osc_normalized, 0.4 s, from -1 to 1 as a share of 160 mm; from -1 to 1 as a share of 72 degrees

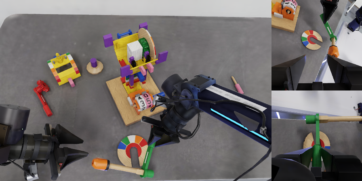R 183 -66 93, -36 49 -80, 8 87 49, 18. L 153 132 150, 13 -79 -60, -81 -43 39, 44. Camera 8 -2 700, 51 -2 -86, 0 -100 2

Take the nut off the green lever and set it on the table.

[-0.002, -0.001, -0.002, 0.000, 0.002, 0.000, 1.00, -0.082, -0.051, -0.007, -0.040, 0.135, 0.022, 0.03]
